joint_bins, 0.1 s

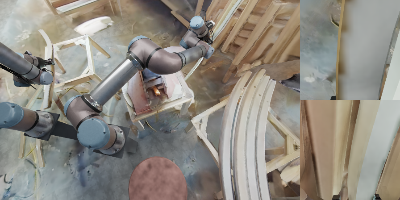R joints 56 -7 35 -151 -99 -168, 874 -713 381, 36 -43 -83, -75 -66 2, 42. L joints 95 -55 145 -210 -79 -20, 446 453 457, 49 24 -84, -48 87 -3, 42. Camera -30 -523 1264, 36 17 -92, 21 -97 -10

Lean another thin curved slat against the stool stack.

128 128 128 128 128 128 122 119 127 127 126 130 137 7
